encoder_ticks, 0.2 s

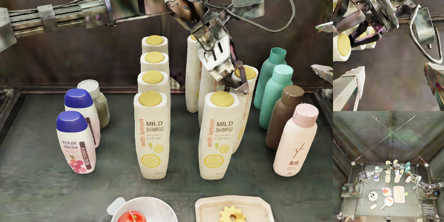R joints 16 -59 55 -73 58 -5, 115 -232 330, 63 75 -21, 22 9 97, 52. L joints 24 34 -34 -19 50 28, 219 -148 204, 3 -68 -73, 100 5 0, 51. Camera -303 -12 577, 75 2 -66, 1 -100 -1
2234,1378,2671,1212,2706,1993,52,2323,2434,1661,1829,2617,2363,51

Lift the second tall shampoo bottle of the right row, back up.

2221,1383,2672,1213,2696,1996,52,2300,2413,1707,1915,2561,2235,52
